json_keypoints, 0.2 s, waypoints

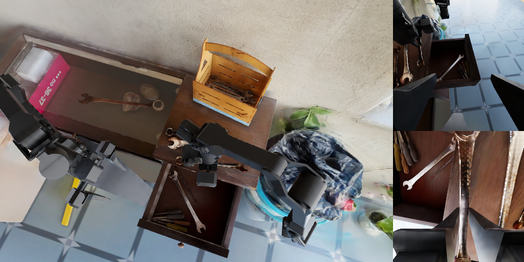R 116 -60 46, -2 -3 -100, 98 21 -2, 11. L -57 174 177, -7 -76 -65, -99 11 -1, 86. Camera -97 -82 881, 35 11 -93, 31 -95 0
{"right": {"points": [118.4, -56.4, 165.7, 101.3, -62.9, 46.1, 131.5, -56.4, 45.5]}, "left": {"points": [-48.5, 264.8, 255.5, -110.2, 179.9, 176.8, -4.8, 168.3, 178.1]}}

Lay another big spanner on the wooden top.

{"right": {"points": [158.3, -58.1, 150.0, 146.9, -64.6, 30.3, 166.0, -58.7, 29.8]}, "left": {"points": [-48.4, 264.7, 255.7, -110.2, 180.0, 176.9, -4.8, 168.3, 178.2]}}
